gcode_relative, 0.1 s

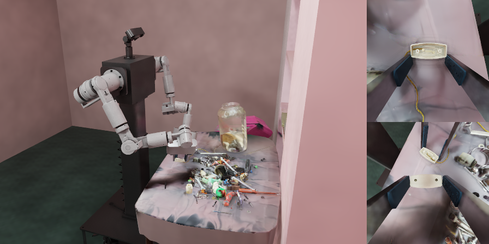R 343 -87 68, -28 51 -82, 90 44 -3, 60. L 309 25 15, -7 -31 -95, -98 22 0, 61. Camera 950 -1676 919, -32 88 -34, 94 34 0

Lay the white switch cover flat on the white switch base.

T1 G91 G1 X-10.0 Y12.8 Z-10.9 A-0.1 B-0.2 C-5.5 S55.2
T2 G91 G1 X0.0 Y0.0 Z0.0 A0.0 B0.0 C0.0 S58.6
